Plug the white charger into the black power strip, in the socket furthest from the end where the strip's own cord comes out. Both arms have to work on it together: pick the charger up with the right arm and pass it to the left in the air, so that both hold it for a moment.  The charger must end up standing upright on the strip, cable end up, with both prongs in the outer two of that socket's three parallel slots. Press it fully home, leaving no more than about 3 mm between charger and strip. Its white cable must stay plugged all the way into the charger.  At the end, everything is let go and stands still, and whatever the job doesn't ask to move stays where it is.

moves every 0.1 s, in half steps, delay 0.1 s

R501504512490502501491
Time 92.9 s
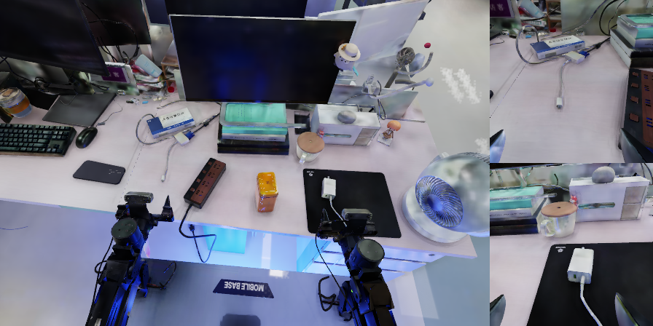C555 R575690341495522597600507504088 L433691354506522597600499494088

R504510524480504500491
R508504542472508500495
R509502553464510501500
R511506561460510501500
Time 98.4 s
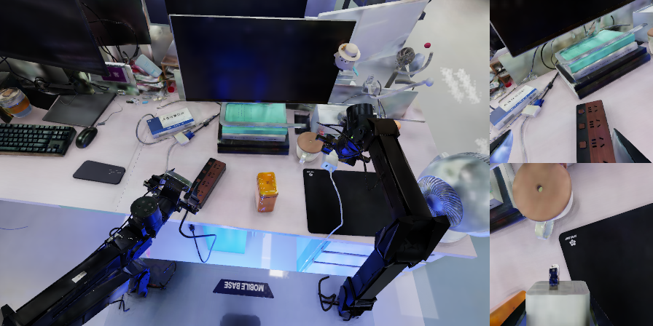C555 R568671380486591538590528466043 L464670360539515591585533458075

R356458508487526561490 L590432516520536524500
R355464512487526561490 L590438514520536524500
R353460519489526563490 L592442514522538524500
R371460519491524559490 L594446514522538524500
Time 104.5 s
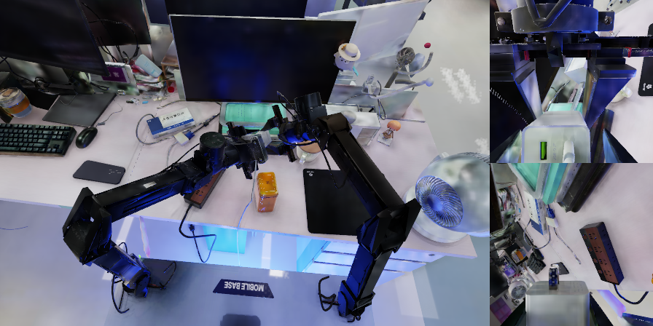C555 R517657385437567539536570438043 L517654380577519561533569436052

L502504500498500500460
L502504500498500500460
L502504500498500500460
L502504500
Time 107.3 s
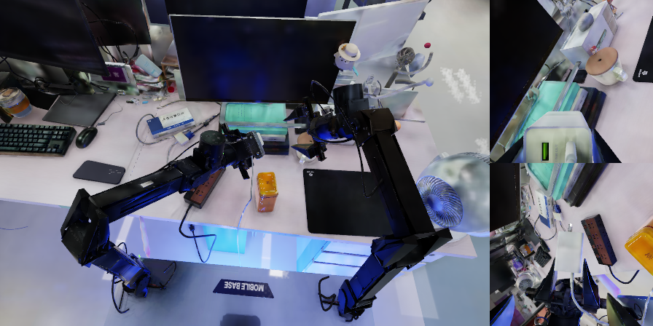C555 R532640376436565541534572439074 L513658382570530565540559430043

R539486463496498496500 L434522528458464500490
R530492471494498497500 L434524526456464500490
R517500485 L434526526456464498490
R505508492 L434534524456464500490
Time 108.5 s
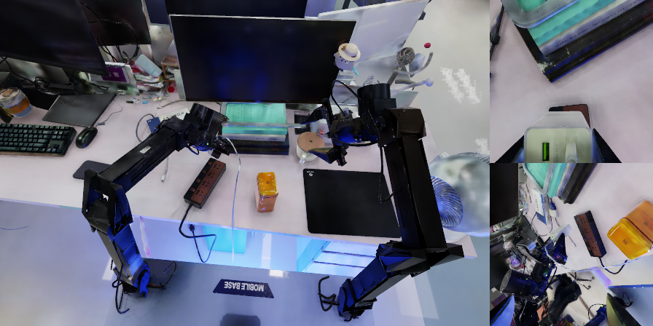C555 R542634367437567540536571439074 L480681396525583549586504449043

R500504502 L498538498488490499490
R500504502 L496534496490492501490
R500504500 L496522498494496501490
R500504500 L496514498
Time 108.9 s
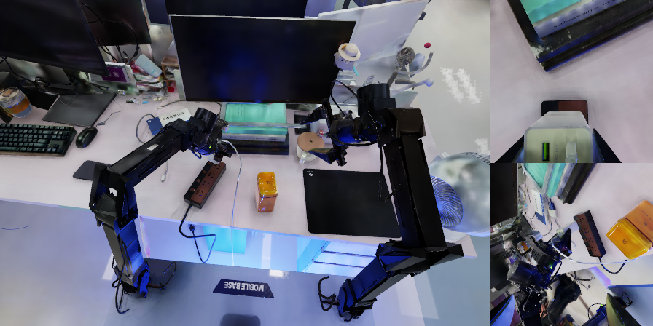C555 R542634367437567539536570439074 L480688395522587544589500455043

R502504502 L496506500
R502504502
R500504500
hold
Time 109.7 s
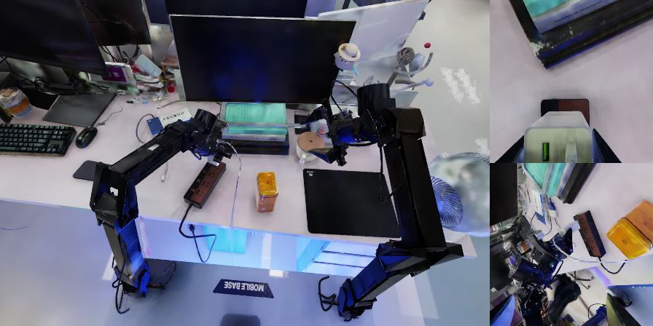C555 R542634367437567539536570439074 L479690395522587544590500455043

R500504500
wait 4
L502508500
L506516501
L506516501
L506514501
L504512500
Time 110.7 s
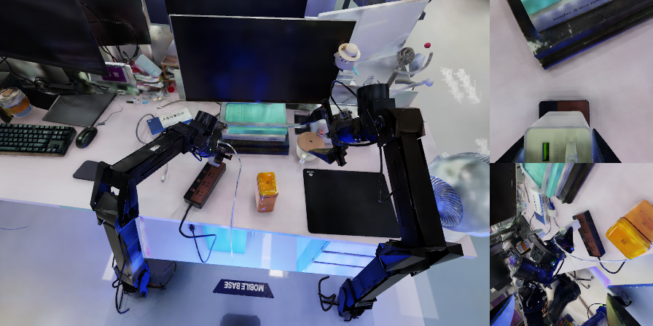C555 R542635367437567539536570438074 L480692396522587544589500455043

L504510500
L502510500
L502512500
L502512500
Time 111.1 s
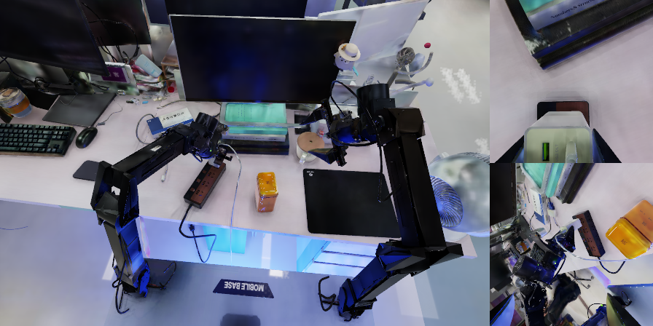C555 R542635367437567539536570438074 L480693396522587544589500455043

L502512500
L502510500
L502510500
L502506500
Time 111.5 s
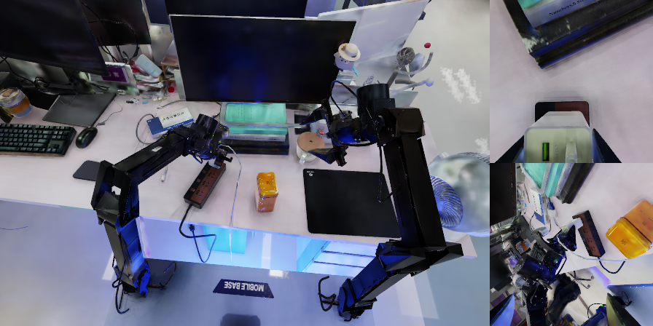C555 R542635367437567539536570438074 L480694395523587544589499455043

L500504500
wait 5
L500508500
L498512498
L497516494496500500490
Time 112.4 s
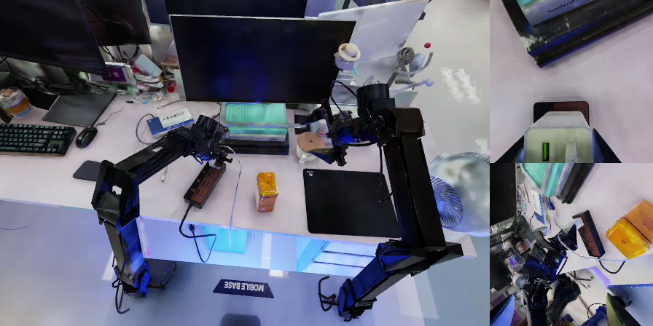C555 R542635367437567539536570438074 L480695395523587544589500455043

L495520492494500503490
L495524490492500503490
L493528489492500503490
L493530489492500503490
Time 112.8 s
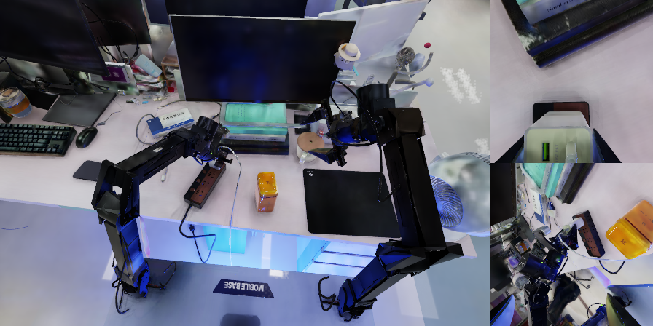C555 R542635367437567539536570438074 L480696395523587544589500455043

L493530489492500505490
L493528489492500505490
L495520488492500503490
L495520488492500503490
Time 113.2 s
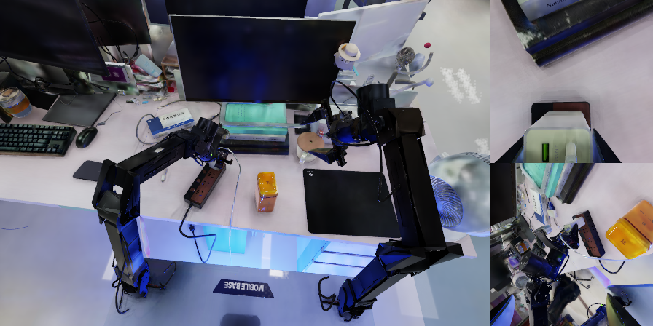C555 R542635367437567539536570438074 L480698395522587544589500455043

L495522488492500503490
L495520488492500503490
L495520488492500503490
L495520488492502503490
L495520488492502505490
L495522488492500503490
L495520488492500503490
L495520488492500503490
L495520488492500503490
L495520488492502503490
L497510494496500502528
L500498500500500500528
L500498500500500500523
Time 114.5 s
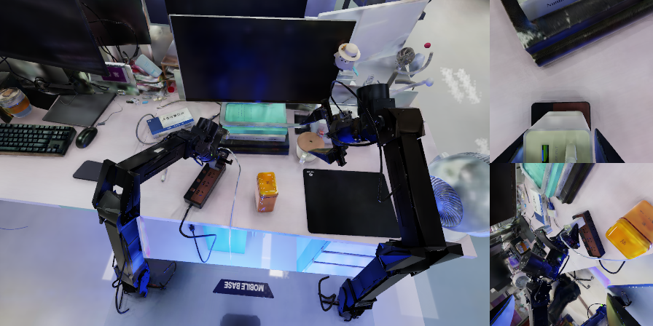C555 R542635367437567539536570438074 L480698395522587544589500455056

L500498498500500500505
L495484490
L492470483
L483448469
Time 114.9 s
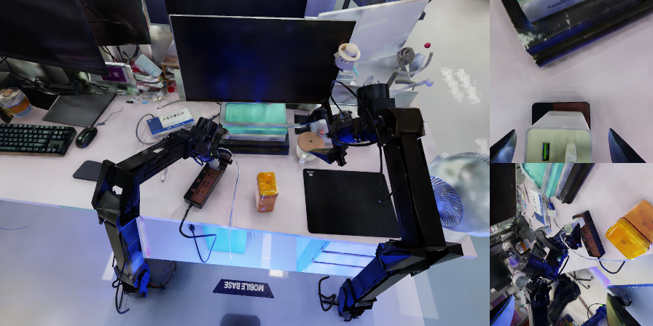C555 R542635367437567539536570438074 L480696395523587544589500455069

L478434460
L470426458
L466428459
L467442465
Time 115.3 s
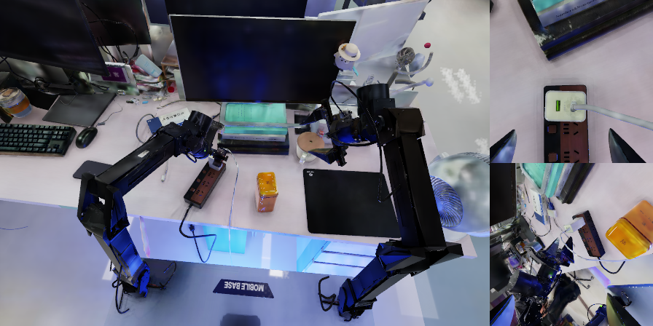C555 R542635367437567539536570438074 L476683389523586546590500455069

L469452469
L476468476
L482476479
L491490487
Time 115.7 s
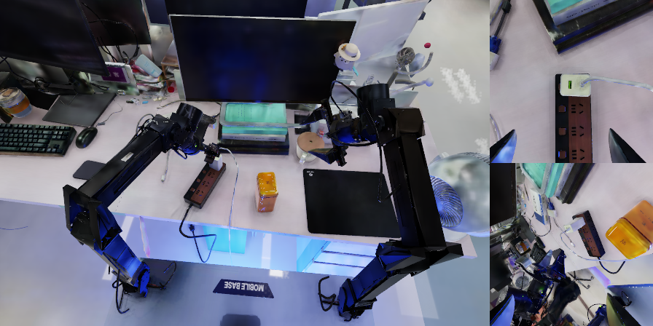C555 R542635367437567539536570438074 L471674386522586545590500456069

L495498490
L497502492
L497500492
L497500494
L497502494
L497500494
L497500494
L497500494
L497500494
L497502494
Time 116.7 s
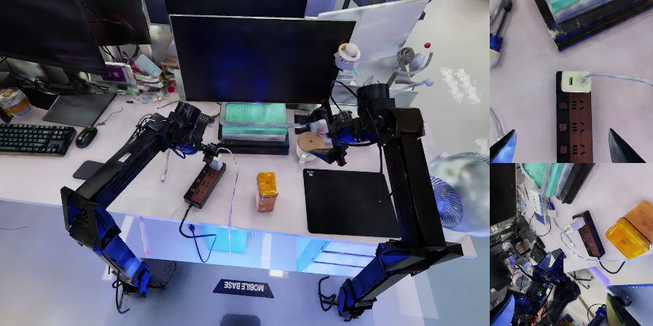C555 R542635367437567539536570438074 L471673385522587545590500456069

L498500496
hold
hold
hold
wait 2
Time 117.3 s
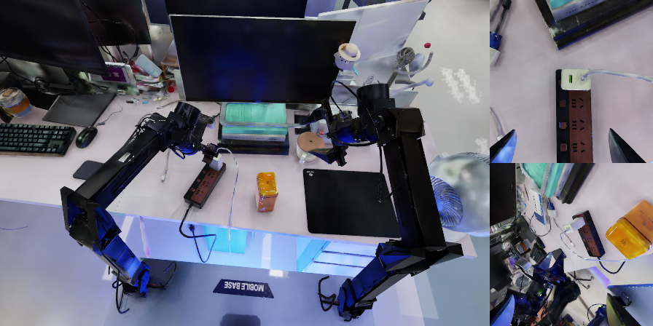C555 R542635367437567539536570438074 L471673384522587544590500456069

hold
hold
hold
hold
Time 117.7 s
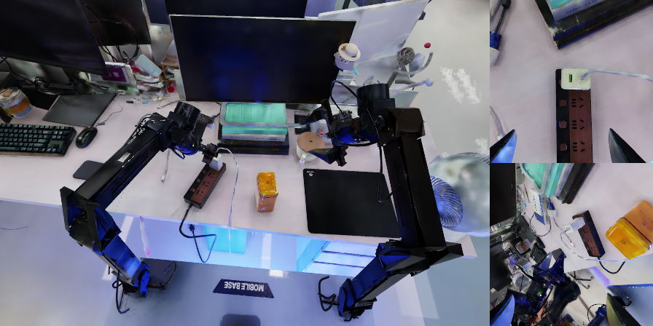C555 R542635367437567539536570438074 L471673384522587544590499455069

hold
hold
hold
hold
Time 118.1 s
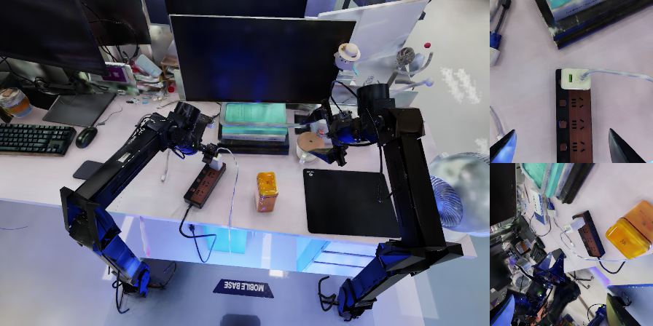C555 R542635367437567539536570438074 L471673384522587544590499455069

done
